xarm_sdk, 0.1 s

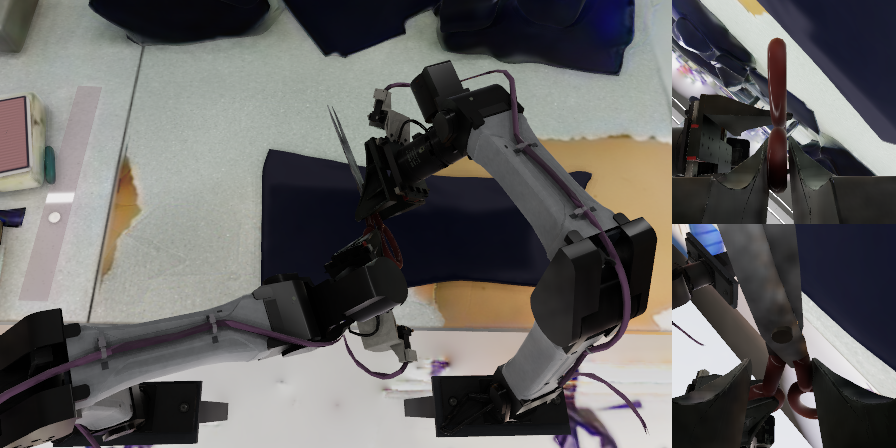R 278 -78 171, -14 70 -70, 22 -66 -71, 45. L 230 -81 176, 57 -51 -64, -13 72 -68, 12. Camera -10 8 852, 37 -4 -93, -2 -100 4
right.set_servo_cartesian([278.5, -77.7, 171.4, -134.3, -3.5, 15.0])
right.set_gripper_position(440)
left.set_servo_cartesian([229.6, -81.3, 175.6, -133.3, 20.3, -149.7])
left.set_gripper_position(117)

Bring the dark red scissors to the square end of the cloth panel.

right.set_servo_cartesian([278.6, -78.4, 170.0, -134.7, -3.4, 14.9])
right.set_gripper_position(465)
left.set_servo_cartesian([230.2, -78.4, 174.6, -133.9, 21.2, -149.4])
left.set_gripper_position(0)
